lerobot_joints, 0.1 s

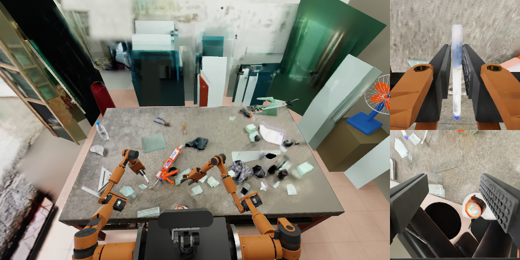R joints 143 -93 -113 -68 50 100 36, 465 24 211, 0 57 -82, 0 -82 -57, 56. L joints -130 -81 118 -59 -31 86 -51, 622 366 82, 6 -15 -99, 53 -83 16, 12. Camera -116 -14 1408, 67 -3 -74, -5 -100 0
{"right_j1.pos": 143.4, "right_j2.pos": -93.0, "right_j3.pos": -112.6, "right_j4.pos": -67.7, "right_j5.pos": 50.1, "right_j6.pos": 99.8, "right_j7.pos": 35.6, "right_grip.pos": 77, "left_j1.pos": -129.6, "left_j2.pos": -80.8, "left_j3.pos": 117.7, "left_j4.pos": -58.7, "left_j5.pos": -31.1, "left_j6.pos": 86.5, "left_j7.pos": -50.7, "left_grip.pos": 16}

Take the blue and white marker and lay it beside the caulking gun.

{"right_j1.pos": 143.4, "right_j2.pos": -93.0, "right_j3.pos": -112.6, "right_j4.pos": -67.7, "right_j5.pos": 50.1, "right_j6.pos": 99.8, "right_j7.pos": 35.6, "right_grip.pos": 80, "left_j1.pos": -133.7, "left_j2.pos": -76.2, "left_j3.pos": 117.3, "left_j4.pos": -49.7, "left_j5.pos": -28.3, "left_j6.pos": 85.2, "left_j7.pos": -53.7, "left_grip.pos": 11}
